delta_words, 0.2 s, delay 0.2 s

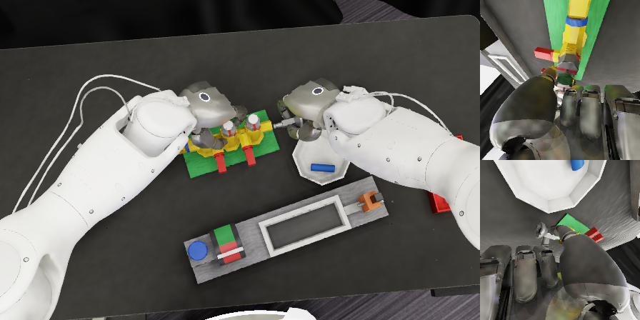R 101 914 313, -20 98 -5, 23 0 -97, 10, tips -45 -89 194, -43 -105 193, -28 -76 99, -8 -78 92, 10 -84 81. L -24 886 283, 15 99 -7, 50 -1 87, 29, tips -44 81 199, -43 121 200, -19 77 101, 2 79 94, 19 86 84. Camera 956, 0 97 25, 100 0 0

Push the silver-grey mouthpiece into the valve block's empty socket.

R left 6 tipaway 0 close 10i500500500 L right 0 tipaway 0 close 29i500500500
